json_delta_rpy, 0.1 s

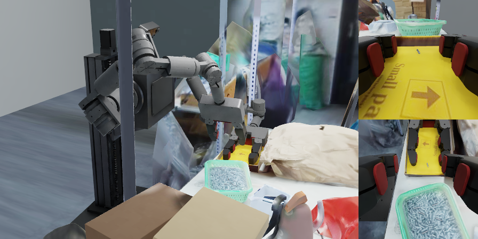R 478 19 152, 1 61 -79, 100 -2 0, 106. L 516 84 30, -2 -99 -14, -100 3 -6, 106. Base. Head 0 30. Camera 894 -1705 884, -33 88 -34, 94 35 0

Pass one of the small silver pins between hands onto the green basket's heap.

{"left": {"position": {"x": 0.2, "y": -1.1, "z": -1.7}, "rotation": {"roll": 0.0, "pitch": 0.2, "yaw": 0.0}}}
